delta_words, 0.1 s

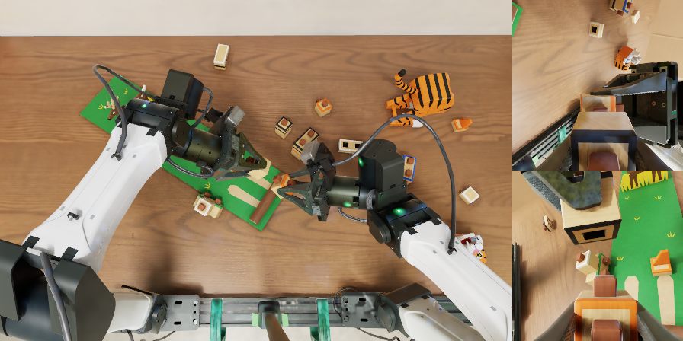R 60 601 176, -90 39 22, 36 37 86, 31. L 2 565 202, 83 55 -12, 56 -82 10, 31. Camera 784, 0 95 33, 100 0 0

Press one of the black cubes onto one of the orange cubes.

R up 4 away 1 tipaway 1 close 31 L right 8 down 3 near 2 tipaway 1 close 31
